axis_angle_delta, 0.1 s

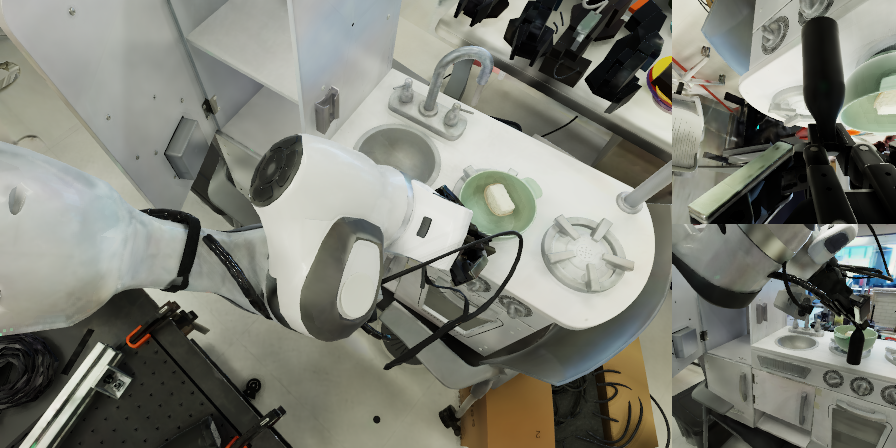R 732 -187 394, 57 -46 -68, 59 81 -5, 15. Camera 435 -208 937, 29 30 -91, 72 -70 0

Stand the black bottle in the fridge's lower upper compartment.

position: -2.6 8.3 -0.6; rotation: 0.64 0.38 0.67 7.4; gripper: 0.0
